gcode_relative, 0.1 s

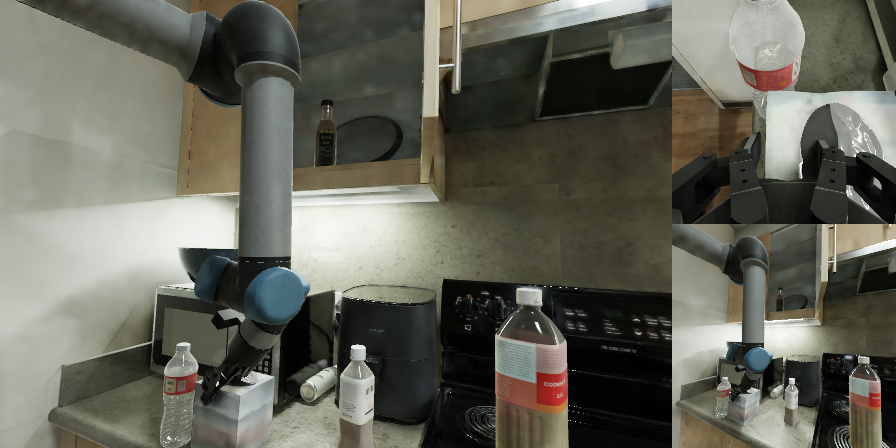R 534 -19 117, 5 59 -81, 100 -8 0, 45. Camera -27 -488 412, 93 37 8, 36 -93 3

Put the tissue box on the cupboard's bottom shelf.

G91 G1 X0.0 Y0.0 Z0.0 A0.0 B0.0 C0.0 S45.0
